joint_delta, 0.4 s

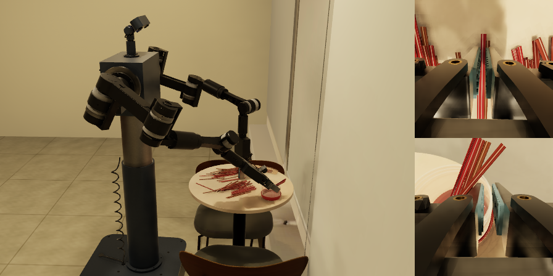R joints -27 62 -75 26 33 57, 646 -120 60, 71 29 -64, 38 -93 0, 9. L joints 15 101 -27 99 -78 114, 492 88 15, 0 -1 -100, 45 -89 1, 5. Camera 521 -1775 891, -10 93 -34, 99 11 0

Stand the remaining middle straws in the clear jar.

R500500500500500500495 L494497493497493497495
